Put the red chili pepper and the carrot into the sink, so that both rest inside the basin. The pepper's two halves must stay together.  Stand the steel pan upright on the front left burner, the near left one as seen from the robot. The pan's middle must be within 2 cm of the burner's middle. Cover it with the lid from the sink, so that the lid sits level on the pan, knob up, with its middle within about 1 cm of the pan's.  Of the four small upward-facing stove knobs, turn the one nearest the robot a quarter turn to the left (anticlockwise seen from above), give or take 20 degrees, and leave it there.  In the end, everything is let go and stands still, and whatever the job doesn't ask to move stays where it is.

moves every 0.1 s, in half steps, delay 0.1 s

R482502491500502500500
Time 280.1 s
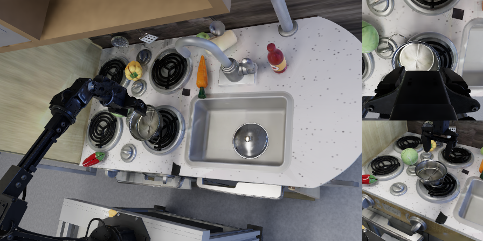C557 R389651313500600498401500513051

R461500484502506501500
R426508470504526501500
R398508458508548503500
R379512445511566504500
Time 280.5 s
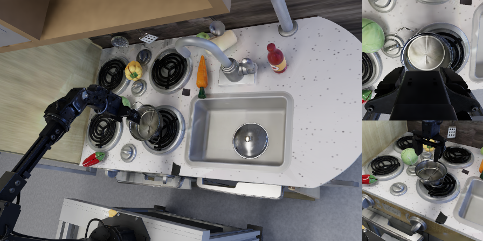C557 R380654308501600498404501529051

R373512445514584507500
R373516440511586510500
R373516440511586510500
R383524442509566510500
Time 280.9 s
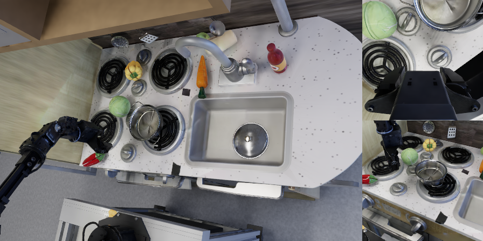C557 R353659296498600509453491588051

R394530446507544509500
R432530464502522505500
R461528478
R485518488
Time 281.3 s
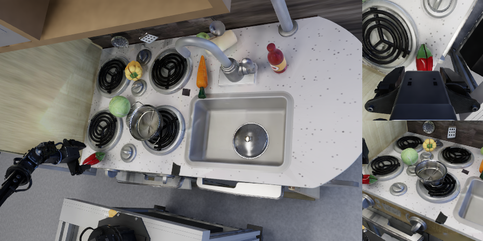C557 R338664290496599514472485595051

R494506494
R498500495
R499502496
R499502496
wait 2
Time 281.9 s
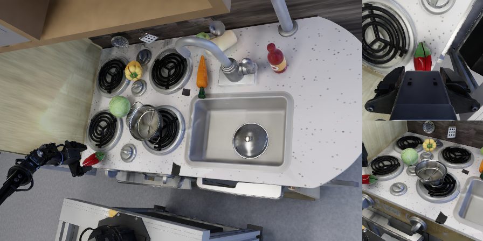C557 R338665289496599513472486595051

hold
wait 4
R499512504
R496524505
R499538504
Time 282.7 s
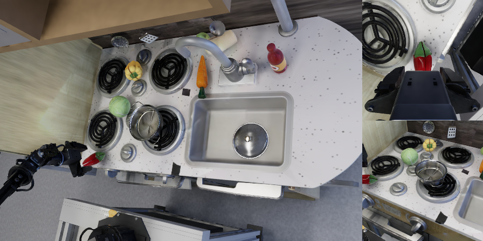C557 R337666290496599514472485595051

R499542504
R499534504
R499526504
R497512503500500500470
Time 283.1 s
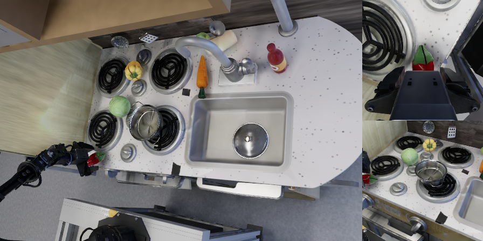C557 R337673291496599513472486595051

R499504502500502500470
R499500502502500501483
R499500502502500501491
R499500502500500500492
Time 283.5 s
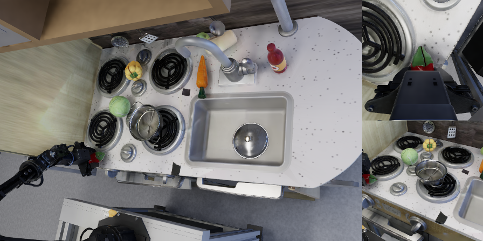C557 R336674291496599514473486595030

R500500500500500500492
R501482498
R501464496
R499454496
R496452501
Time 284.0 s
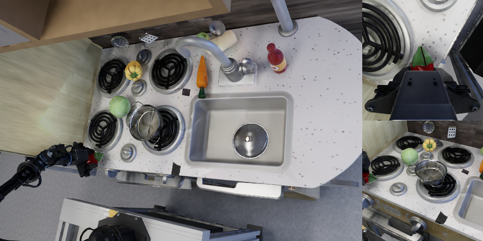C557 R337670289497599512473488595030

R497470503
R497486503
R497490503
R496490505
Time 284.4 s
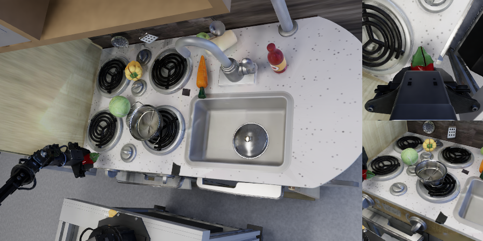C557 R337667289497599512472488595030

R497492503
R497492503
R499494502
R497496501
hold
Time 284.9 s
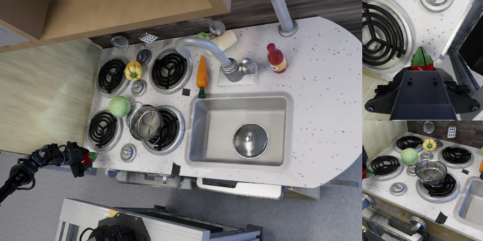C557 R337667289497599513472487595030

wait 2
R513488498
R527474497
R566472498500496500490
R606476501500496500490
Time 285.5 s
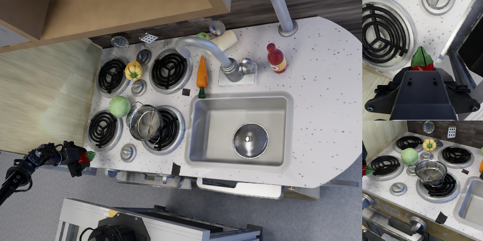C557 R341662290496599514466485593030

R633486502497498501490
R640494505496494501490
R645498511496494501490
R643500514495492502490
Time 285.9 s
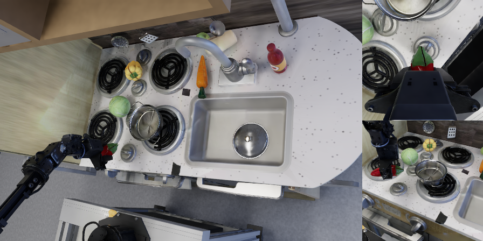C557 R368659291495599512456488589030

R645504517493492502490
R643504523495492502490
R640506524494490504490
R639506526494488504490
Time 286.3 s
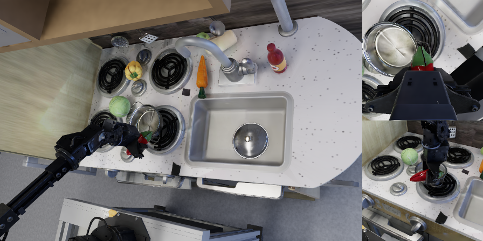C557 R396658296494599508444490582029

R638514529494488504490
R636524529494488504490
R615562528496488505490
R598594524497490503490
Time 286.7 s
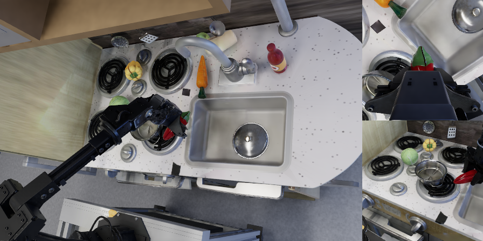C557 R421661304490599506435489575029

R561618513494494504490
R536628506497498501490
R513606498
R502582494
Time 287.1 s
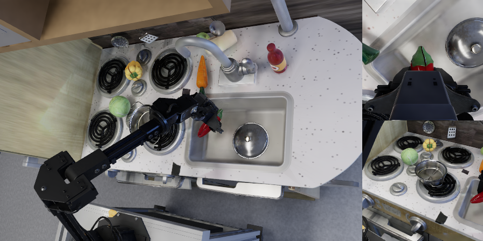C557 R428683307488599503432490573029

R503554497
R501542496
R501526496498500499514
R501516496497498501513
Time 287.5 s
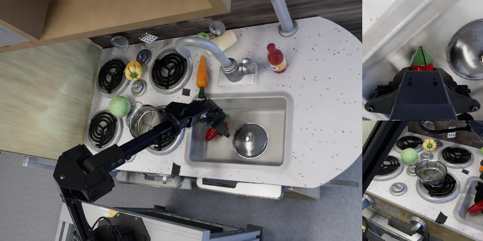C557 R428690307489599503432490573033

R503510497500500500508
R501510496
R500510494
R502510494
R501508496
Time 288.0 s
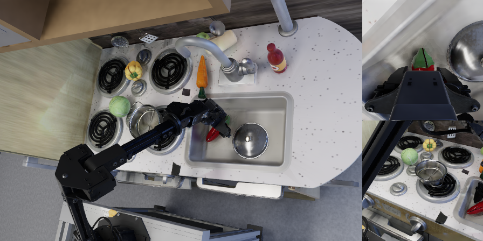C557 R429690307489599503432490573041

R499504497
hold
hold
R503478499
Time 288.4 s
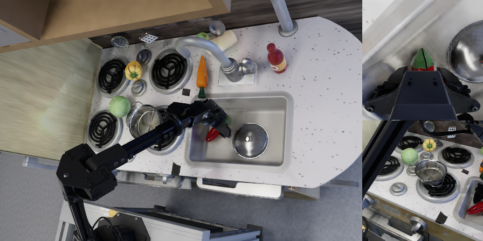C557 R429690307489599503432490573041

R503456497
R495424496500498500500
R488394498503494499500
R460388499503468492494
R432392501502442488494
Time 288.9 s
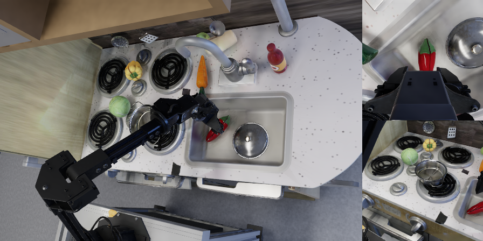C557 R427673306491599504426491567039

R397416510500428487490
R378438516501422485493
R384462510500436489494
R400472507501454492500
